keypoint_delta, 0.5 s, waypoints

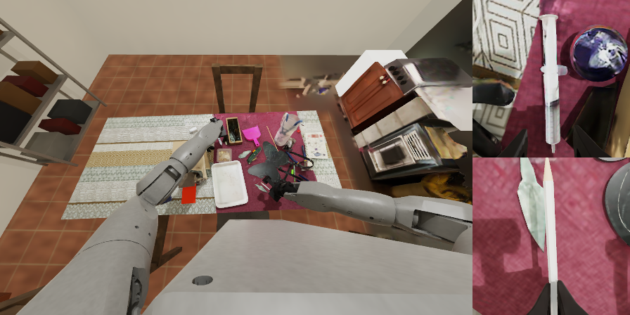R 220 838 114, -13 99 11, 70 1 71, 5. L -134 828 506, -9 96 28, 94 -1 34, 33. Base. Head 0 68. Camera 904, 0 93 38, 100 0 0

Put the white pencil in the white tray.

R417484502504501479479501483 L500500500504500501496500498 B500500500
